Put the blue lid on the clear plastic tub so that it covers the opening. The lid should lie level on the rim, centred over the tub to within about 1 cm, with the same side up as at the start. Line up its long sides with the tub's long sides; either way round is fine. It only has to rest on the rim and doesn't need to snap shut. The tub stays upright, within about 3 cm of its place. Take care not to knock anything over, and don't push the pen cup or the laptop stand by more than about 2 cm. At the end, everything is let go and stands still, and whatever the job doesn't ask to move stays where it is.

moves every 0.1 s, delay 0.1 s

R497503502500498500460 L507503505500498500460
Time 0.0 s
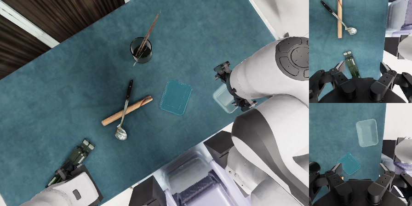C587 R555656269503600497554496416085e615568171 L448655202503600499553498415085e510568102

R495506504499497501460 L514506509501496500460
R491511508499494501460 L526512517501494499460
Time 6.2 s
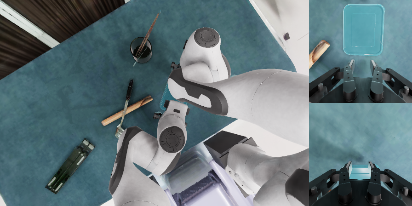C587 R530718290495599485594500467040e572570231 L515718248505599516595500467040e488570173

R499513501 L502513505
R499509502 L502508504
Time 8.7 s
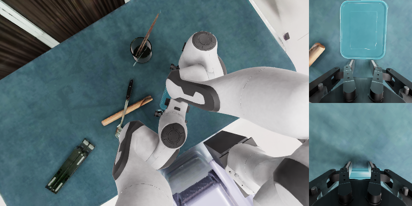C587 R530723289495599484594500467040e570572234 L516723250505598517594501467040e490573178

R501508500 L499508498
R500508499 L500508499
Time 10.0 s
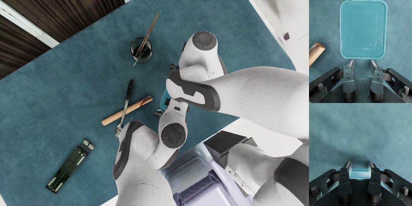C587 R530723289495599484594500467040e570572234 L516723250505599516595501468040e490573178

R498487490 L503487508
R499481490 L503481508
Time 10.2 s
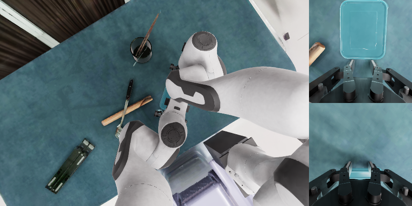C587 R530723290494599485595500467040e570572234 L516723250505599516595501468040e489573178

R499474489 L503473508
R501468488 L503466507
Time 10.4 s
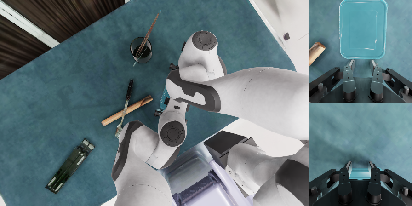C587 R529721290494599486595501468040e571572233 L516722250505599515595500469040e489573177

R502473485498501498500 L502470506
R504480483497501498500 L502476505
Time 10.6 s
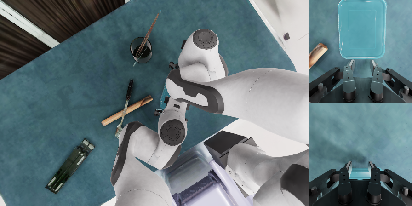C587 R528717292493599487595503469040e572570231 L516718251505599515595499470040e488571175

R505487481496501497500 L503484503
R505493480496501497500 L504489501
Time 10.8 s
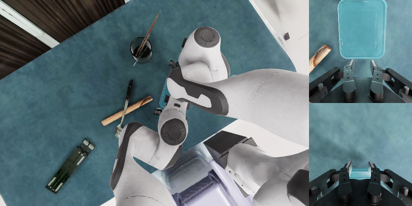C587 R528715292492599488595503469040e573569230 L516717252505599515595500470040e488571173

R505495480496502497500 L504490501
R504495481496502497500 L503491502
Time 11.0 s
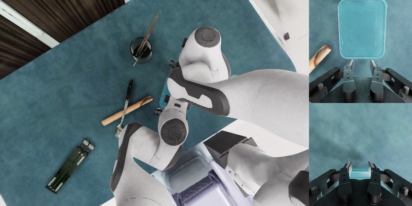C587 R529715292493599487595503469040e574569230 L516716251505599515595500469040e488570173

R502494483497502498500 L503492503
R501494485497501498500 L503493504
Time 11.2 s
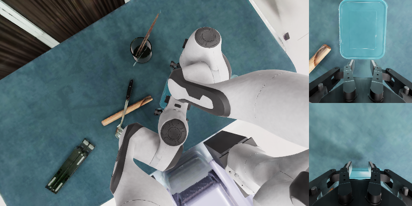C587 R529715291493599487595502468040e574569230 L516716251505599515595500468040e488570172

R500495485497501498500 L503494504
R500495485497501498500 L503495504
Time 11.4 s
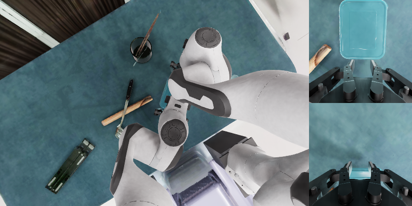C587 R529715291494599486595502468040e574569230 L516715251505599515595500468040e488570172

R500495486497501498500 L503495504
R500495486497501498500 L503495504
R500495486497501498500 L503495504
R500495486497501498500 L503495504
R500495486498501498500 L503495505
R500495486498501498500 L503495505
R500495486498501498500 L503495505
R499496486 L502495505
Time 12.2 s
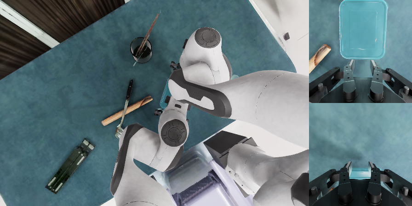C587 R530715290494599486595501468040e574569229 L516715251505599515595500468040e488570172

R499497487 L502495505
R499498487497500499500 L502495505
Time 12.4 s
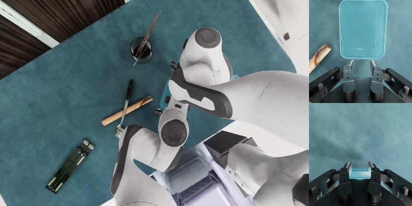C587 R530715290494599487595501468040e575569229 L516715251505599515595500468040e488570171

R499498487 L503496505
R499498487 L503496505
R499498488 L502495506
R498498488 L502495506
R498498488 L502495506
R498498488 L502495506
R498498488 L502495506
R498498488 L502495506
R498498488 L502495506
R498498488 L502495506
R500493488 L503491506
R501489488 L504487506
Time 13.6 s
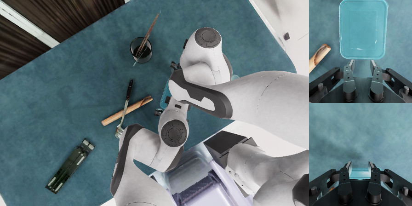C587 R530714290494599486595501468040e575569229 L516715250505599514595500468040e488570171

R506484488498502499500 L508482507502502500500
R510480488498503499500 L511478507502503500500
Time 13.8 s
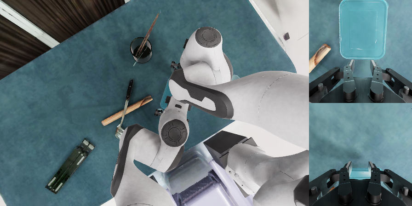C587 R530714290494599486595501468040e575568228 L516714250505599514595500468040e489569170

R519479487498505499500 L517477507502505500500
R525478487497506499500 L522476507502506500500
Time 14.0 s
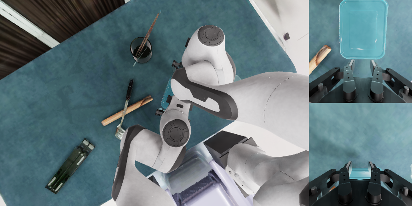C587 R532711290494599486594501466040e578567226 L518711251506599514594500466040e490568168

R533479486497508500500 L528477508502508499500
R539480487497509500500 L533478509502509499500
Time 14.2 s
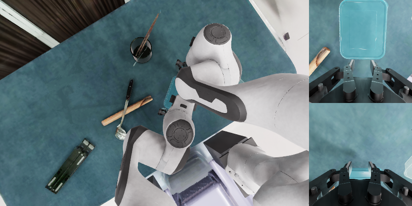C587 R536709290494599485593500464040e580566225 L520709251506599515593500464040e491567166

R544482487498510500500 L536481511502510499500
R546483488498511500500 L538484512502510499500
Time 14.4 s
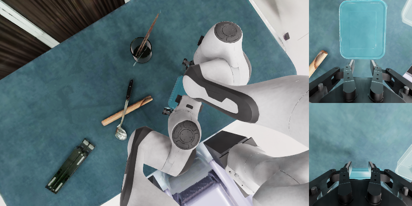C587 R543706289493599485591500459040e585564221 L526706251507599516591500459040e492566164

R537487488498509500500 L532488511501508499500
R538489488499509500500 L534491511501509499500
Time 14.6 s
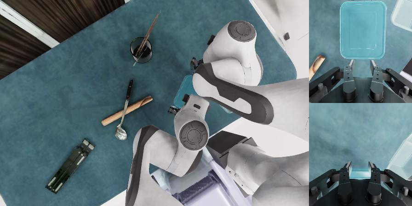C587 R549704289492599485590500456040e587563219 L530704252508598516590500455040e493566164

R539490488499509500500 L536493511500509499500
R541491488499509500500 L537495511500509499500
